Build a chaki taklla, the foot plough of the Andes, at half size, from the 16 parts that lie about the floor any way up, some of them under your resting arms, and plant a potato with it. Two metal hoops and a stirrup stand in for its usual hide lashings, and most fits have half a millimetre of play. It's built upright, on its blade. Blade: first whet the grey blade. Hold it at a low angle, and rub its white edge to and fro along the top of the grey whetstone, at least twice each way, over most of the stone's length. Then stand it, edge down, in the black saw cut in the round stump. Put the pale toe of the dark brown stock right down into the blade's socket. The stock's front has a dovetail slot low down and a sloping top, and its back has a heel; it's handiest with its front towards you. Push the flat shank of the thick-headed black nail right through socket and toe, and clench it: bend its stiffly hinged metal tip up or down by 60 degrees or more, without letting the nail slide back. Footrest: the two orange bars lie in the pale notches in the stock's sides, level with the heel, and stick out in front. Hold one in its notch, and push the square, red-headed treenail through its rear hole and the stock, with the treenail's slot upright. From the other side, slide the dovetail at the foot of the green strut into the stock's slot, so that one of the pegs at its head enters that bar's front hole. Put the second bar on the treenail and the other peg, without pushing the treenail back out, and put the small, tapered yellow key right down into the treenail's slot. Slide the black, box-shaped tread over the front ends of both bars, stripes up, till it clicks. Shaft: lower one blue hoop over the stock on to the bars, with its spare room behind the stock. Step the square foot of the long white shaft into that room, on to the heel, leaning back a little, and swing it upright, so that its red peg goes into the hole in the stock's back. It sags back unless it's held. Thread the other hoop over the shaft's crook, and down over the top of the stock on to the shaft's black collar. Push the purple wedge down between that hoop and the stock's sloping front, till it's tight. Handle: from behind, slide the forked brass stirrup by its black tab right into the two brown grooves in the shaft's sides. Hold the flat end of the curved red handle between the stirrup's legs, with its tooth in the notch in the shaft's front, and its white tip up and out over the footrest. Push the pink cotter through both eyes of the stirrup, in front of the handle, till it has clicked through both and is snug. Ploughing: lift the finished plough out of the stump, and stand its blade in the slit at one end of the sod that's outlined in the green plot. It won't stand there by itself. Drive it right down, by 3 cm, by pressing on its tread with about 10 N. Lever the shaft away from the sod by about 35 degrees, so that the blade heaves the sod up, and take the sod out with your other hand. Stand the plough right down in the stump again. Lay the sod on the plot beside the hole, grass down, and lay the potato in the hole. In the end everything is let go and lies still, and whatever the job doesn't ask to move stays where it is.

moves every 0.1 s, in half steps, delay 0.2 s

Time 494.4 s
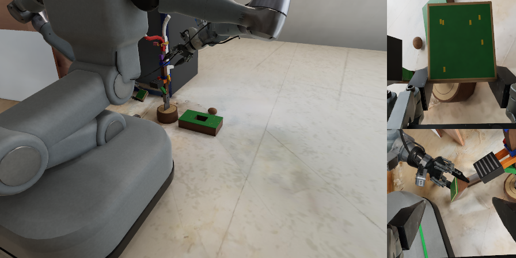C534 R471589517426562526563551559078e550522412 L437636529579560507454567441053e308533537

R554502474478514510500 L529514477509510482490
R557510462474518515500 L543508473513512476490
R544512475481514507500 L525508477508508485490
R533526471483512510500 L523510478508510485490
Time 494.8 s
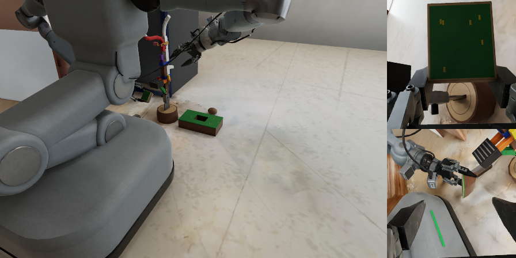C534 R481587511423560523563564544078e550512410 L446635526589546505462579451053e313541539

R531534459477516517500 L540502472512514474490
R530532470483514510500 L527506478508508483490
R519536471487512510500 L518510483507506488490
R515544462484516517500 L532498474510512480490e542534509
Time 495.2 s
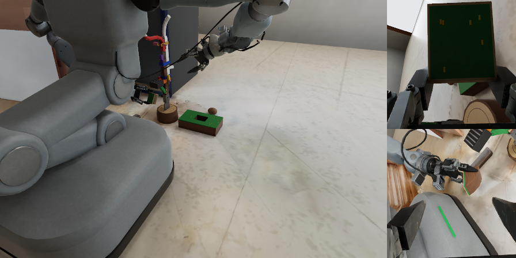C534 R488591504421556523561574528078e549506408 L454634520595532501471587460053e320549541

R517548461482514513500 L529500473508510483490e540530510
R512548465486514513500 L524502480508510485490
R510554464485516516500 L529498477510510480490
R507558459483514515500 L530498475508510481490
